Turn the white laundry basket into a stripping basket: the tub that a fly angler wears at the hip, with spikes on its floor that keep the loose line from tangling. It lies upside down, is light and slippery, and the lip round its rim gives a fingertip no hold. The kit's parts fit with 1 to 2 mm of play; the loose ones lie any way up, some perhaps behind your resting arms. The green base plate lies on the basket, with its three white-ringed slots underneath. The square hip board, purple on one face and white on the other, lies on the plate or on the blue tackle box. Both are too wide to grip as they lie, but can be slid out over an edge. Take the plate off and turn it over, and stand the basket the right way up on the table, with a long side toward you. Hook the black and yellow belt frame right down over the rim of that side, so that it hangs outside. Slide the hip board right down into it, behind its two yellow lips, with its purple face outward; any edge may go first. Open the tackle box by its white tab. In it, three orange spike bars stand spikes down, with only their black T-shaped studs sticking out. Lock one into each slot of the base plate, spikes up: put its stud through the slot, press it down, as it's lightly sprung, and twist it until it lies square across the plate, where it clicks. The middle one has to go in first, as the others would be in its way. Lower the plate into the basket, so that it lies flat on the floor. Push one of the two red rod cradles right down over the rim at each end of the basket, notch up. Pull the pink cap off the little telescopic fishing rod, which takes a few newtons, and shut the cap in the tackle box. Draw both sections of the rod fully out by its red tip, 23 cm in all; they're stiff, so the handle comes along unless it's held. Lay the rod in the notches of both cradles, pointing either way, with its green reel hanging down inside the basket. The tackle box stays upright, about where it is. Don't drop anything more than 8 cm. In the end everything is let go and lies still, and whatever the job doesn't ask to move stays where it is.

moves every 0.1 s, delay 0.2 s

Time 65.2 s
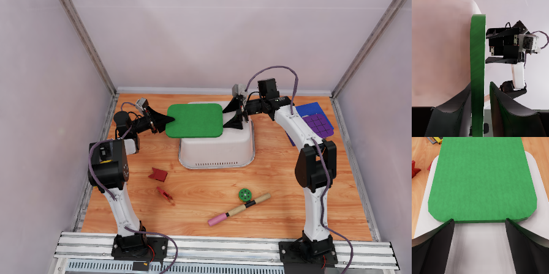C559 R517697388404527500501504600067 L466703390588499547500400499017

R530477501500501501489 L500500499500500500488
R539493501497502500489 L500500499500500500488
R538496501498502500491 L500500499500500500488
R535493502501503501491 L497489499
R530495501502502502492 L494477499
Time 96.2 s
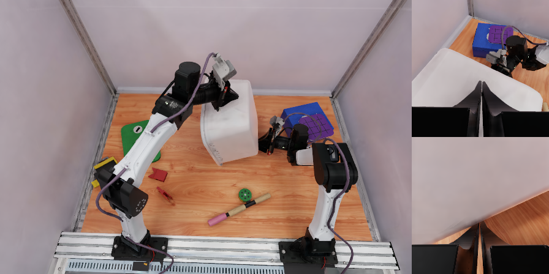C559 R549733378405511530532539586000 L526652379590521538539501408000

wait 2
L489501492
L478501484500501499500
L466502475
L458495468502503498500
L454486465505504497500
L468484472506505496500
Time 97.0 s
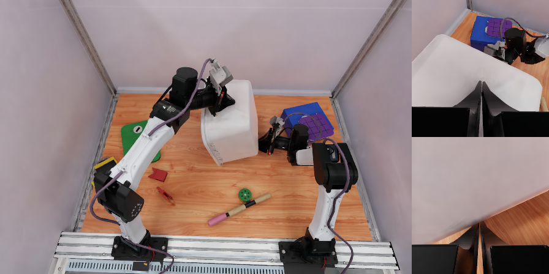C559 R549733378405511530532539586000 L522656376590523538539498408000

L471491471504506497500
L471500471502506498500
L464509468500506499500
L470506473500505499500
R501502501502500500500 L471503470501506498514
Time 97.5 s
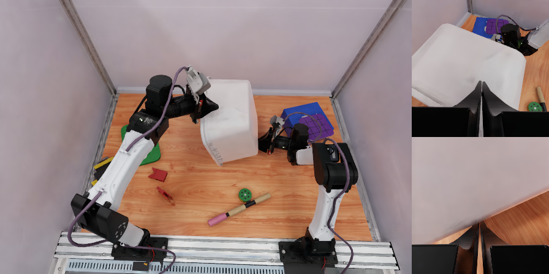C559 R549732378405511530532539586000 L508653367591518538538502408000

R501503501504500499500 L472505467501508498507
R502504502505500498500 L466513464500508498506
R501504501505500499500 L473510471500507498500
R501505502506500498500 L475513469500508498507
R502506502506499498500 L476518468500509497507
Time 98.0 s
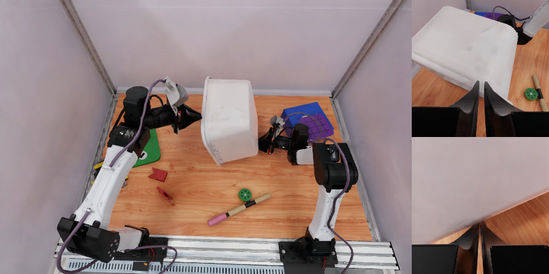C559 R549733378405511530532536587000 L495654359592516537537503407005

R502506502506499498500 L477522470499508498506
R502508502507499498500 L480522473499508497508
R502510502507499497500 L487520475501509497508
R502511501507499497500 L490532476500509496520
R502512501507499497500 L492541478500509496516
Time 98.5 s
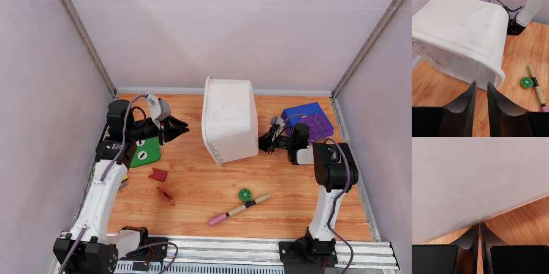C559 R550732379405511531532528590000 L485659352593513534533504406016

R502512501505499498500 L495541480501509496511
R501513501504499498500 L502540485502509496514
R501514500503499498500 L507539489503508496513
R501515500503499498500 L511541491503508496509
R501516499 L509529492502506496500
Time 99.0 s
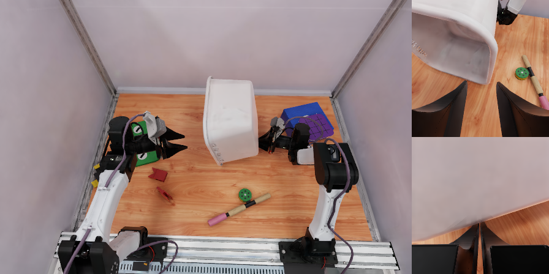C559 R551732380405511531532518593000 L483675348596510528528503404041

R501517499501500498500 L514530495501506496510
R501518499501500498500 L516533497500506496510
R502519499501499498500 L520543498498506497507
R502519499 L515536498496504498500
R501520499500500498500 L515533500498502498505
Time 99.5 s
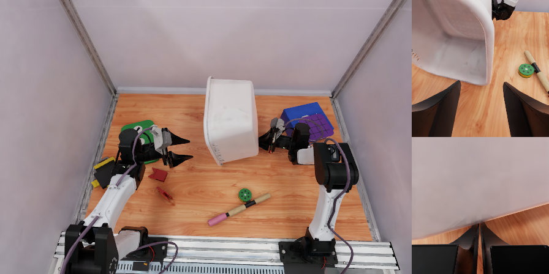C559 R551732381406511531532510594000 L487687347597505523522508403055

R501520498500500498500 L515532502499501497505
R501521498501499498500 L519542503498501497500
R501521497 L514537502496500498500
R501521497499500498500 L514531502
R501520497499500499500 L513524502500499498500
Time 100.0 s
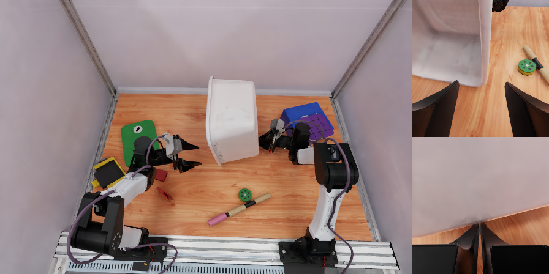C559 R552733382406511531532503595000 L495702348598503518518506402059

R501520497499500499500 L514527502
R501520497499500499500 L512531500497500499500
R500519497 L509525499497500499500
R500518497 L504514498
R500518497 L503512497497499499500
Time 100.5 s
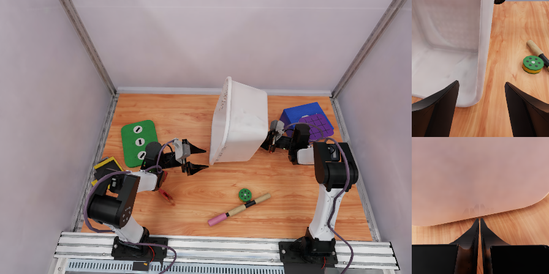C559 R552734382406511531531500595000 L501711350599502516516508402059

R500518497 L503513497496499499500
R500518497 L504516496495499500500
R500516497 L504519496493500500500
R500509498 L503517496494500500500
R500503499 L503517496494500500500
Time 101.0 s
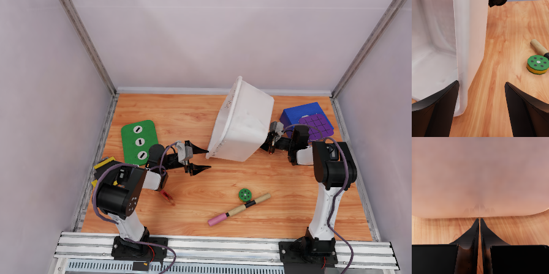C559 R552737382406512531531501595000 L503714351599500516516511402059

L502515496494500500500
L502512496494500500500
L501510495493500500500
L500509495493500501500
L500508495493500501500
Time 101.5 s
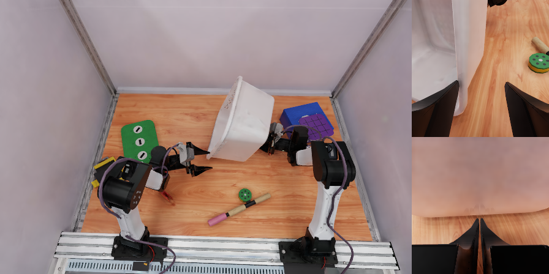C559 R552739382406512531531501595000 L504717351599499516516511402059

L500509495493500501500
L500509495493500501500
L500509495493500501500
L500509495493500501500
L500508495493500501500
L500508495493500501500
L499508495494500501500
L499508495494500501500
L499508495494500501500
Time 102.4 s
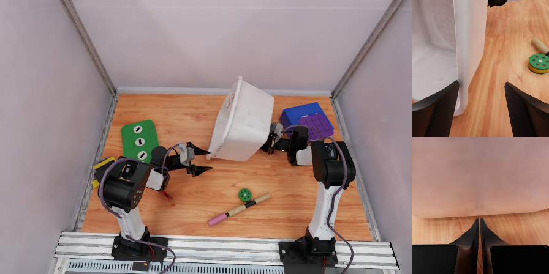C559 R552738382406512531531501595000 L504717351599499516516510402059

L499508495494500501500
L499508495495500501500
L499508495495500501500
L499508495495500501500
L499508495495500501500
L499508495495500501500
L499508495495500501500
L499507496495500501500
L499506497496500501500
L499504499
L499502499
hold
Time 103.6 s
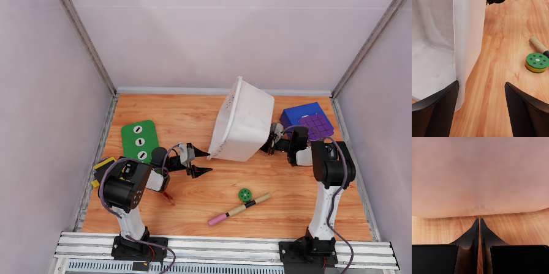C559 R552739382406512531531501595000 L504718350599500516516507402059

hold
hold
hold
hold
hold
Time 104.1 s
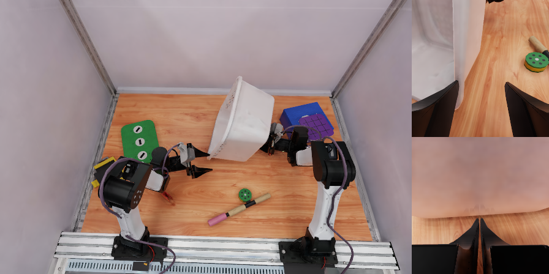C559 R552739382406512531531501595000 L504719350599501516516506401059

hold
hold
R506497490 L497497507502504505500
R512494480 L493496513503509511500
R519490469 L491492519505513516500
R523478467504499499500 L488487522507516518500
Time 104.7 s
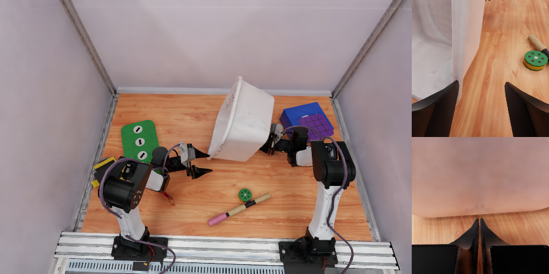C559 R552740380406513531531503595000 L504720350599504515515503401059

R523474471503501499500 L491494515505516519500
R519472476502503499500 L495505506501517519500
R516472481499507499500 L505510498500515515500
R515474483496510498500 L515512493499512510500
R516474487495513497500 L521517489498509505500
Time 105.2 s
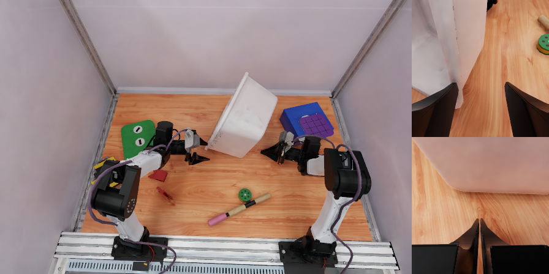C559 R561735369408514536537502593000 L503715361598522505502513401059

R518474490494515497500 L524517489498505503500
R518477491493515497500 L523511496500503501477
R519481490491515498500 L522507501501501500477
R518483489490515498500 L515504503501500499460
R518484488489516499500 L510503504501500499462
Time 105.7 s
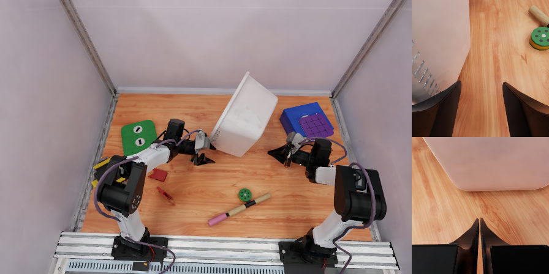C559 R566725364415518549550500587000 L510720357596529496493511401046

R519483487489517499500 L504501504501500498470
R520482486489517499500 L502501503501500498493
R520483486489518499500 L499490500501500503500
R520484485489518499500 L496479496501499508500
R518487485488517499500 L488468492502498515500
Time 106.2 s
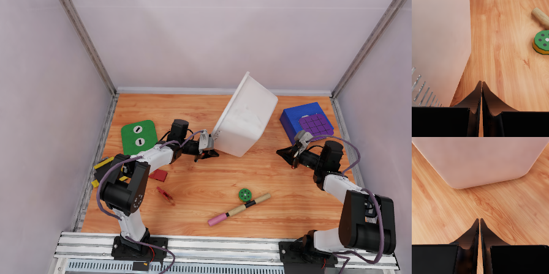C559 R573716361426524562565502576000 L512721358596529497493511401000

R518489485488517499500 L483453491506498519500
R518489485488516499500 L477450488507498522500
R519487486489516499500 L471459483505498525500
R520482487490517499500 L467475479502497527500
R521476489491518499500 L466484477500497528500
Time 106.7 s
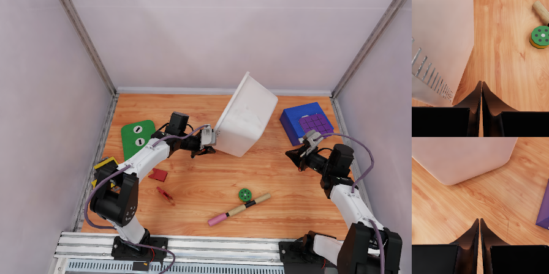C559 R579710355440532573578505562000 L508709357589546503496513401000

R522471490493518498500 L466488478500497528500
R522471489493519498500 L468486480502497528500
R522473489493518498500 L471486483503498526500
R521475488493518498500 L474488484503498525500
R521476488493517498500 L479491487504498524500
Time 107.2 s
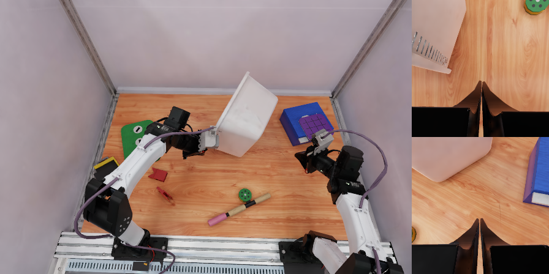C559 R586704351456540580589506546000 L497704351569572507498511401000

R520475488494517499500 L482494489504497525500
R521474487494518498500 L489497490504496525500
R521472487494518498500 L493499493504495525500
R522471486494519498500 L498504496503494524500
R523470485495519498500 L500510499502493524500
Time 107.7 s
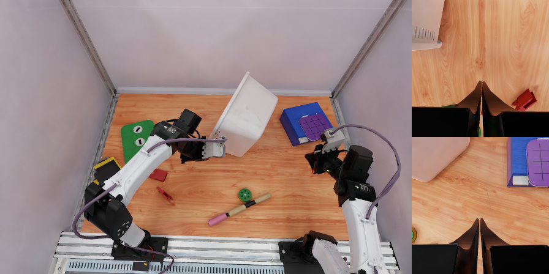C559 R592697347473548583596506528000 L492703345544589510495514401000

R523471484495519498500 L507514501502492524500
R521473484495518498500 L512513502502492524500
R516478488496514498500 L510507503503493518500
R515480489497513498500 L508504503503494515500
R514481489497513499500 L504502503503494512500
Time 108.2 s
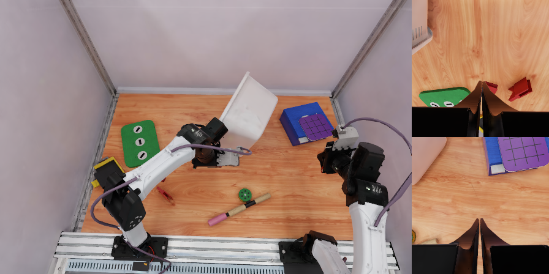C559 R599689342491554583600503509000 L497708343516598514494515401000

R514479490498512499500 L507500504503495511500
R512478492499511499500 L509502503502496509500
R509483495500508499500 L505501500501497507500
R506488497500506500500 L503500500500497506500
R504490499501504501500 L503498501501497506500
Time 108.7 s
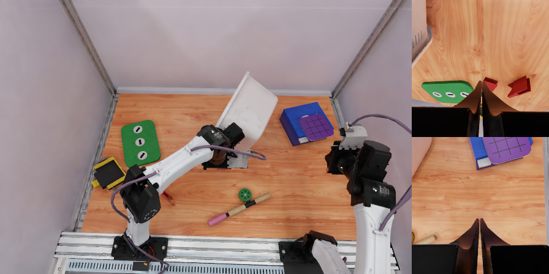C559 R603685339501558582600501498000 L501711343502599517496517401000

R503489500501503501500 L507499502501498506500
R502488501502503501500 L508502501501498507500
R502487501502503500500 L507503500500499507500
R502487501503503500500 L503501500500499505500
R502486501503502500500 L500498500500499503500
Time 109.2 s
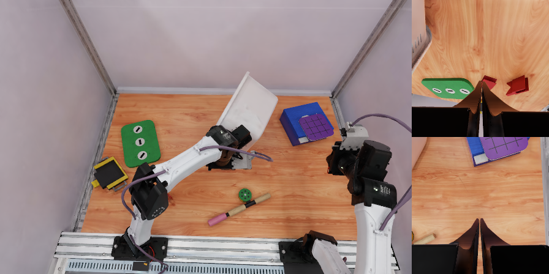C559 R604685338503560580600501496000 L503712344496598517497517402000

R501486501503502500500 L499496500
R501486502503502500500 L500496501
R501486502503502500500 L500496501
R501486502503501500500 L501496501
R500486502504501501500 L501496501
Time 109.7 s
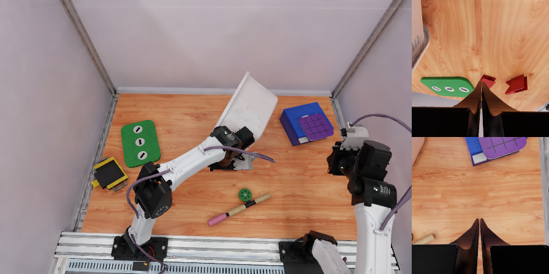C559 R604686338504560580600500495000 L504713343493598517498517401000

R500486502504501501500 L501496501
R501486502503501500500 L501496501
R501486502503502500500 L501496501
R501486502503502500500 L501496502
R501486502503502500500 L501497501
R500486502504501501500
R500486502504501501500
R500486502504501501500
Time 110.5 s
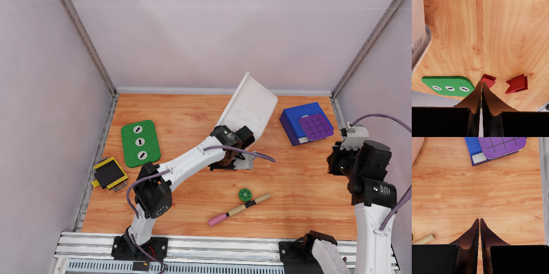C559 R604686338504560580600500494000 L504712343493598517498517402000

R501486502503502500500
R501486502503502500500
R501487501503501500500
R500490501
R500491501
R501491501
R501491501
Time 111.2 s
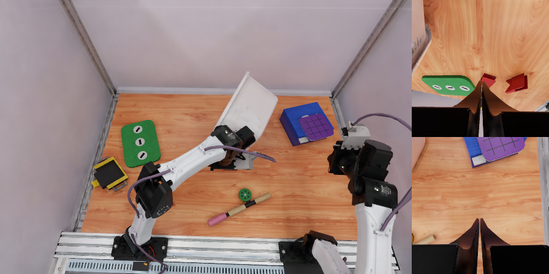C559 R604684338505559580600500494000 L504712343492598517498517402000

R501491501
R501491501
R501491501
R501491501 L492501500499502493500
R501492501 L484502500498505486500
R501495500 L479502500497506481500
L481493503498507476500
L491488508500508473500
L497493506500511474500
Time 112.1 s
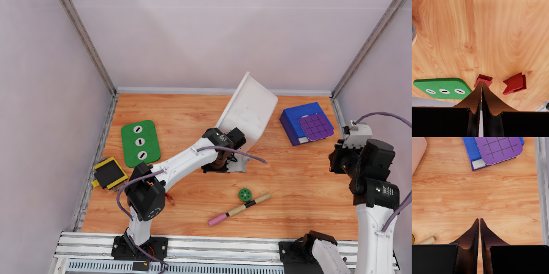C559 R604682338505558582600500494000 L497715342497599513498513401000

L499499504499512475514
L499501504498512475506
L500499506499512475508
L501496507500512474500
L502495507500512474511
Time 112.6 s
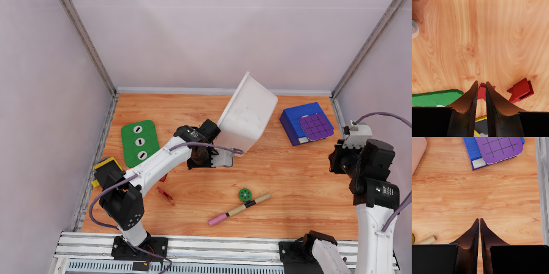C559 R604682338505558581600500494000 L490714344520598509496510401007

L503494506500512474509
L504494507500512474513
L505494508501513473508
L507494508501513473513
L507494509501513473508
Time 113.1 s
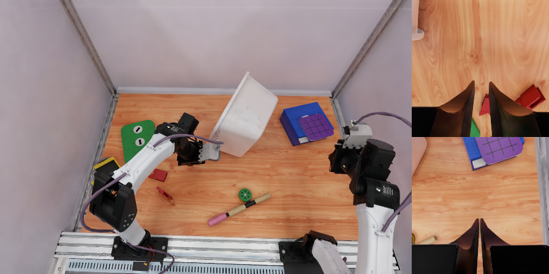C559 R604682338505558581600500494000 L486716348541591503492506400020

L509494511500512473513
L510497512499512473508
L511498518498513471516
L511494523499513469511
L513488530500513467517
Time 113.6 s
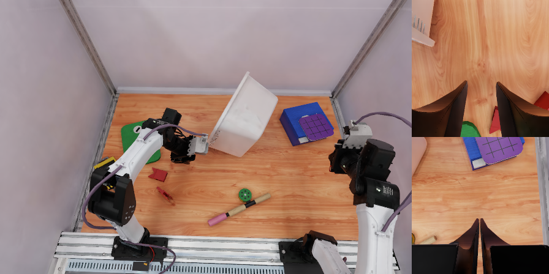C559 R604682338505558581600500494000 L484716352561579496486505401038

L514486531499512466510
L516484530498512466511
L516484526498511468505
L514482519497509471500
L515482511497506475500
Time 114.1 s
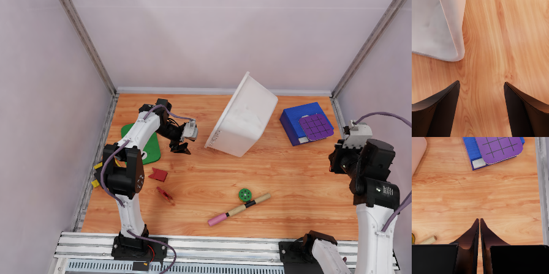C559 R604682338505558581600500494000 L486719368579559486477508403058

L516482506497504479500
L514483501498502483500
L514485498498500486500
L514487496499500488500
L514489496499499489500
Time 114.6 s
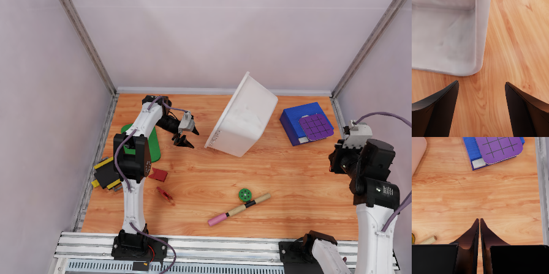C559 R604682338505558581600500494000 L490718374586545478470510405060

L515491496499499490500
L517493496499499491500
L517492495499499491500
L515490496499498491500
L511487497499498491500
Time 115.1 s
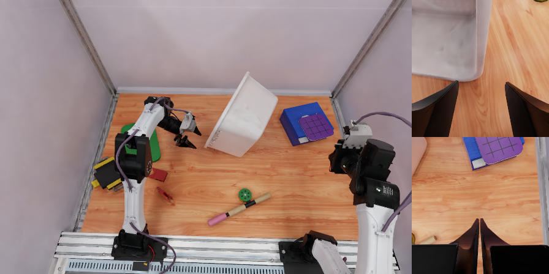C559 R604682338505558581600500494000 L492719374587543477470510405060

L508484498500498491500
L507481499500498491500
L506481498500498491500
L506481498500498491500
L506481498500498491500
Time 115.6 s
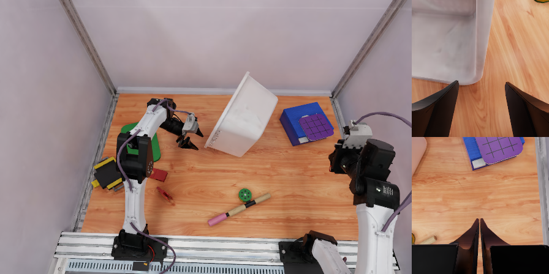C559 R604682338505558581600500494000 L494721373587543476470509405060

L506482498500498491500
L506482498501498491500
L506482498501499492500
L506482497500499492500
L506481497500499492500
L506481497500499492500
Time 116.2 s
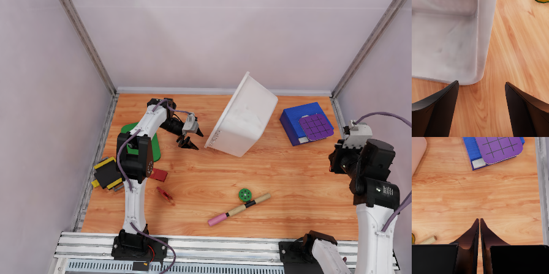C559 R604682338505558581600500494000 L494721373588542477470509405060

L506481497500499492500
L506481497500499492500
L506481497500499492500
L506482497500499492500
L504484497500499493500
L503487497501499495500
L501490497501499496500
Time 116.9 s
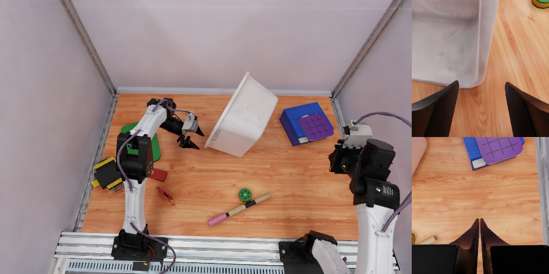C559 R604682338505558581600500494000 L495720373589539477471509405060

L501492497
L501493499
L501494499
L501494500
L500494500
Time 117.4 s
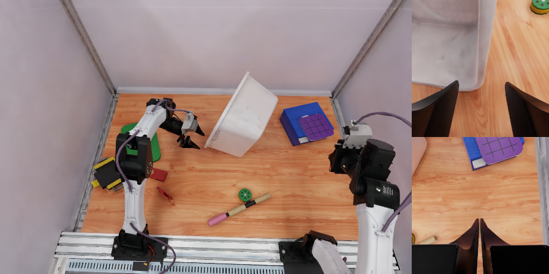C559 R604682338505558581600500494000 L495718373590537477472510405060

L500494500
L505496499
L511498497501500499500
L515500496
L519500496502501499500
L519501498503501499500
L517501500503500499500
L515501501
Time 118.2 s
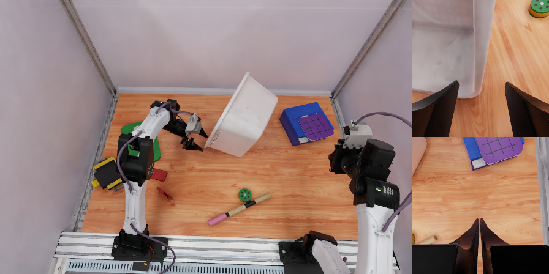C559 R604682338505558581600500494000 L500719371590537476471509405060

L513501501
L512500501503499498500
L508498502503499498500
L508498502503499498480
L508497502502499498480
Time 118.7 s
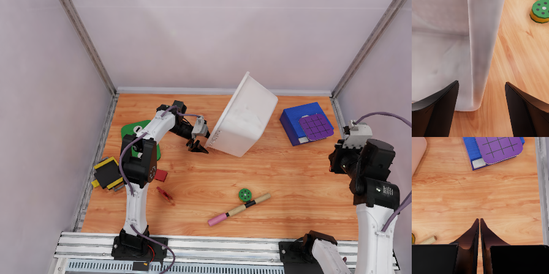C559 R604682338505558581600500494000 L505721369589537475470508405060

L509498501502500499486
L510498501
L507497501502500499460
L504497502503499499460
L501497502502499499474
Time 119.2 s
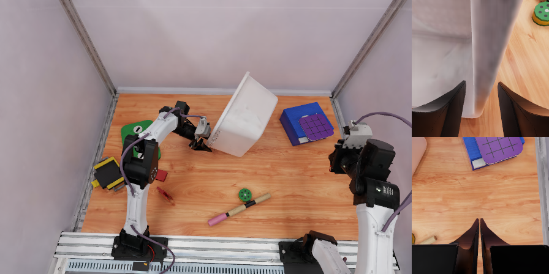C559 R604682338505558581600500494000 L508722369589537475470508405034

L499501498499499500494
L499501498499499500494
L499501498499499500494
L499501498
L499500498
